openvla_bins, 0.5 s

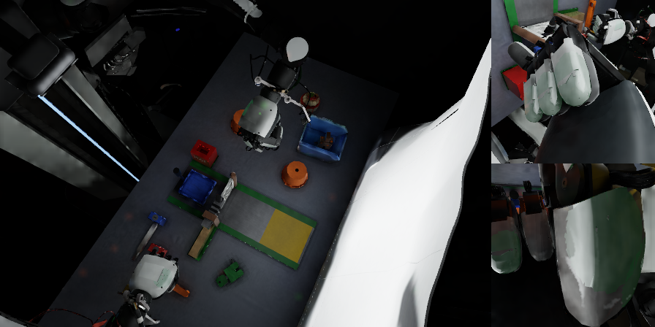R -242 305 776, -45 12 89, -44 84 -33, 18, tips 34 94 71, 35 50 76, 22 75 8, 38 73 -4, 53 71 -16. L 56 -60 777, -3 34 94, -64 71 -28, 33, tips 27 -102 79, 26 -43 82, 19 -74 16, 35 -73 4, 52 -73 -8. Camera 850, 0 -37 -93

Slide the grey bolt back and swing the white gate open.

128 129 128 128 128 128 72 128 129 128 128 127 128 128 128 128 128 128 128 128 128 128 57 205 95 121 183 203 78 128 128 128 128 128 128 128 128 128 128 128 128 128 128 128
